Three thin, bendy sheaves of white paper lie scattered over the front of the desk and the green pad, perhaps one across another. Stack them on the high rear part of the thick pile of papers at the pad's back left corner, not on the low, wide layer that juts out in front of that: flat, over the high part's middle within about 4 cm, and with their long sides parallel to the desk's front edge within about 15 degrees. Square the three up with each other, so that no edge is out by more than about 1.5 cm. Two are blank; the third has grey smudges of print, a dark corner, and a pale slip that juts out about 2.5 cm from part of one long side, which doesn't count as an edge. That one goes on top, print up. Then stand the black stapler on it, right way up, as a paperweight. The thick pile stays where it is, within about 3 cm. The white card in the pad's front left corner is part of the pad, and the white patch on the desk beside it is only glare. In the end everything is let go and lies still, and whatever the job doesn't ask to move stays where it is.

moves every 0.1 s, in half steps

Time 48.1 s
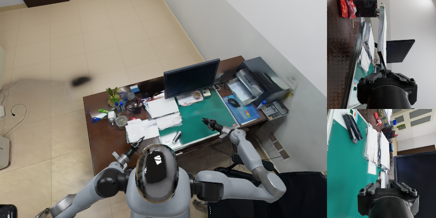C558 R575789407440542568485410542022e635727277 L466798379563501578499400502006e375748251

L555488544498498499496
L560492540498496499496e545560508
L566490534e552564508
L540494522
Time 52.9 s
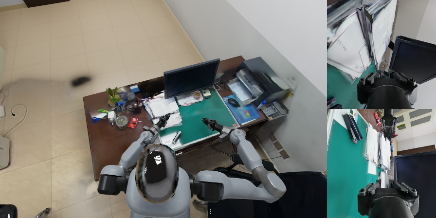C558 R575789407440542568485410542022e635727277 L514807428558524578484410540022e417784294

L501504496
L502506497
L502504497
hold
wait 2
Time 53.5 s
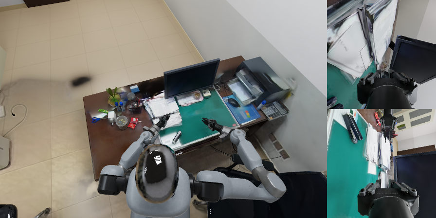C558 R575789407440542568485410542022e635727277 L514807427558525578485410540022e416784294

L503502488506506513540
L508502477511514527540
L511496473514518529533
L512492474516518527515
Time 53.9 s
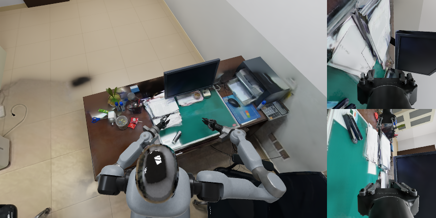C558 R575789407440542568485410542022e635727277 L514808424560529575502406535061e411782296

L512496472514518529505
L513496470514518529500
L512494472516518527500
L514496471516518527500
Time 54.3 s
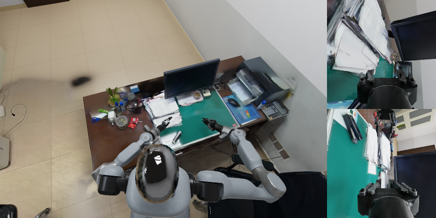C558 R575789407440542568485410542022e635727277 L515809418562536570530407521066e404778300

L513496473514518529500
L514496471514520529500
L511494473514518529500e488490514
L512496472514518529500e492492512
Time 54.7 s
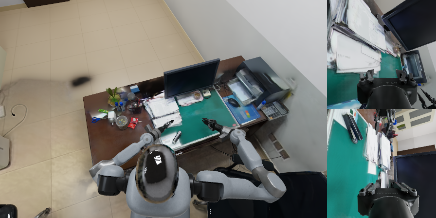C558 R575789407440542568485410542022e635727277 L516809413562543566552415507066e400775304

L514494471516518527500
L512496472514518529500
L512496472514518529500
L512494472514518529500
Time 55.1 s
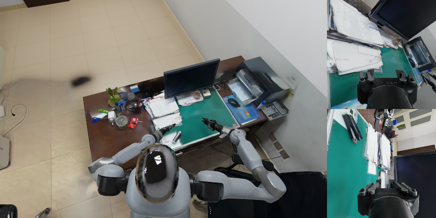C558 R575789407440542568485410542022e635727277 L517808409560549563568427492066e398773307

L513498470514518529500
L513496470516518527500
L513498470514518529500
L512498472514518529500e509498516
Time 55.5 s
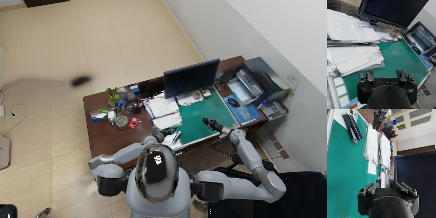C558 R575789407440542568485410542022e635727277 L519808403556556561580446476066e397771312

L513500470514520529500e511502512
L515504467513518528500
L516506465513518528500
L517508463514518529500
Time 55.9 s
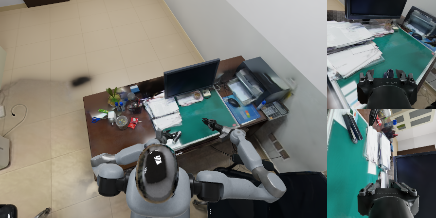C558 R575789407440542568485410542022e635727277 L521809397551562560586468460066e399771315

L515510467514516526500
L514508471510514521500
L510506478508512517500
L508500488504508508500e500484529
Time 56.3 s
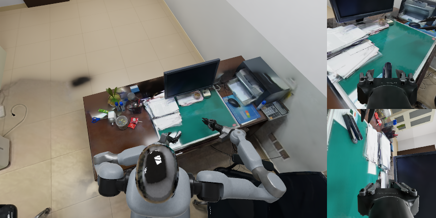C558 R575789407440542568485410542022e635727277 L524810391546565560585486449066e402771319

L507502490504506508500e498482532
L503502492506506509500
L507504486504506508500
L505502489503506509500
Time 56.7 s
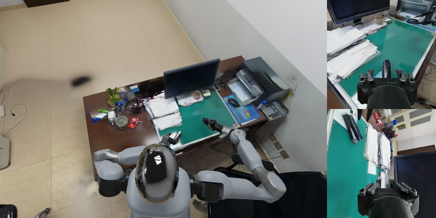C558 R575789407440542568485410542022e635727277 L524811389544566561584494446066e402768324

L508502488503506509500e507484533
L507500490504506508500e504478537
L506500492506506506500
L503500495
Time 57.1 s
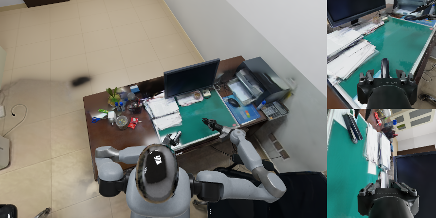C558 R575789407440542568485410542022e635727277 L525812388543567561582500443066e403766328

hold
hold
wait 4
L509524511500500500495
L518548524500500500495
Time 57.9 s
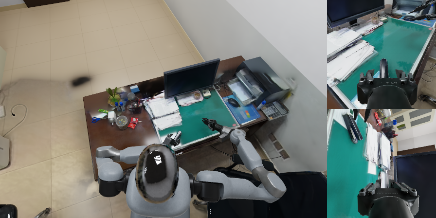C558 R575789407440542568485410542022e635727277 L527814389544566561582499442064e405767328

L514560526499498502488
L511556527499498502490
L509546518499500502494e516500513
L503540517e511498512
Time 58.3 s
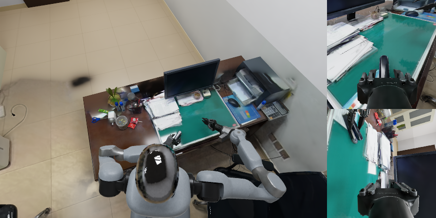C558 R575789407440542568485410542022e635727277 L530823393543567561582500443054e408767330

L503522509500498500460
L499510504500498500460
L498504499500500500460
L498504499500500500472
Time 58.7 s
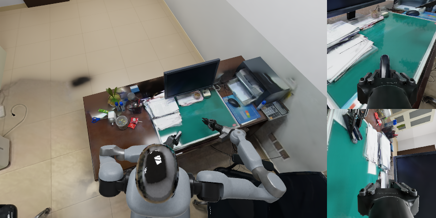C558 R575789407440542568485410542022e635727277 L531825394543566561582500443029e409768330

L498504499500500500472
L498504499499500502472
L498480499
L498454499
L502432504
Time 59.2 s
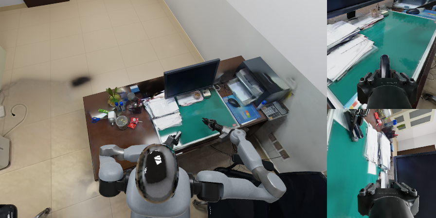C558 R575789407440542568485410542022e635727277 L530821393541568560582500443029e409767331

L506422509
L506450506
L504476505e497490512
L501492503e496490509
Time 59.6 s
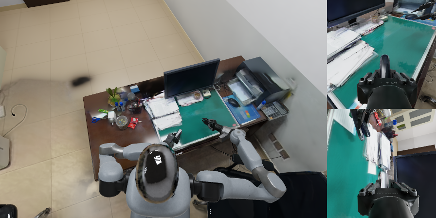C558 R575789407440542568485410542022e635727277 L530814393542568561582500443029e409765333

L502490504
L503492502
L502490504
L502492504
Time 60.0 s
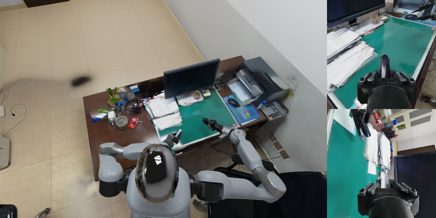C558 R575789407440542568485410542022e635727277 L530814393542567561582500443029e409765333

L501494503
hold
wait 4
L486488524500496500490
L472476549500490500490
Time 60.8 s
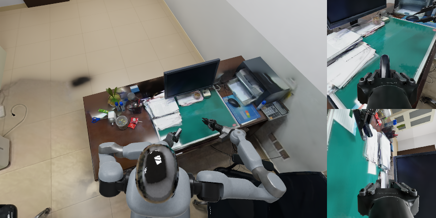C558 R575789407440542568485410542022e635727277 L528811397541567562583500445029e408764334

L468470558501488498490
L468480555500490500490
L464488558499488502490e488470526
L466486559500488500490e488468528
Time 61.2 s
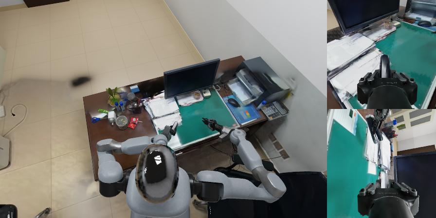C558 R575789407440542568485410542022e635727277 L521806409536567565588499452029e406760337

L463492559502490501490
L459502557499490502490
L457500560500490500490
L457500560500490500490
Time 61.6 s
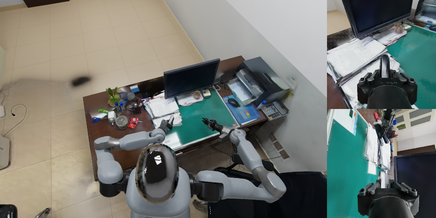C558 R575789407440542568485410542022e635727277 L513805420532566568591499458029e404756340

L457502560499488502490
L459500562499488502490
L459500562500490500490e492476516
L454502561500490500490e492476516
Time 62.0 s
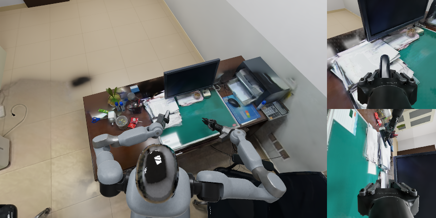C558 R575789407440542568485410542022e635727277 L505804432526566570594499465029e402753342

L454504561501488503490
L458506559499488502490
L461502563500490500490
L464502558500490500490
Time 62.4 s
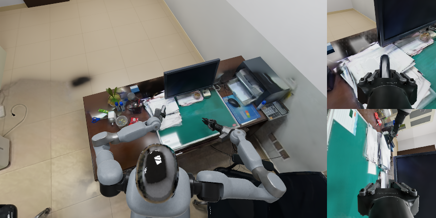C558 R575789407440542568485410542022e635727277 L496805444521566572596500473029e403751344

L469512557499492502490
L477518559498494499490
L486524550
L492528540
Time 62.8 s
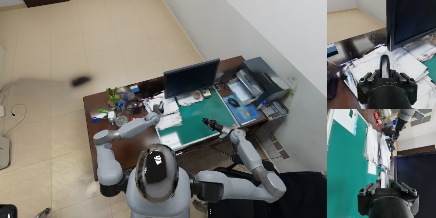C558 R575789407440542568485410542022e635727277 L493808455519566572597499476029e405750346

L502528523
L498526513
L499516504e506492509
L500510500e502492508
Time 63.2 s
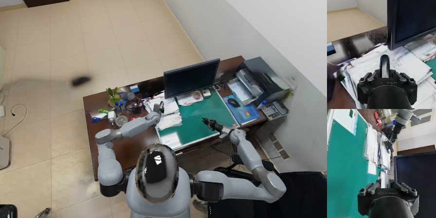C558 R575789407440542568485410542022e635727277 L493811457518567572597499476029e407750347

L497504501499500502528
L497504501499498502528
L498506499499498502524
L501510496497500501508
